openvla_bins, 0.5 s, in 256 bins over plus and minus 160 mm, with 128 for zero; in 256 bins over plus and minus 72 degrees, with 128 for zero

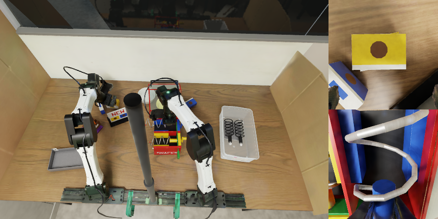R 24 72 990, -1 54 84, 2 -84 54, 20. L -342 -49 1097, 11 18 98, 96 23 -15, 92. Camera 1008, 2 -54 -84

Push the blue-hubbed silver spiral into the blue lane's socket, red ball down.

126 140 147 127 126 126 0 128 128 128 128 128 128 255
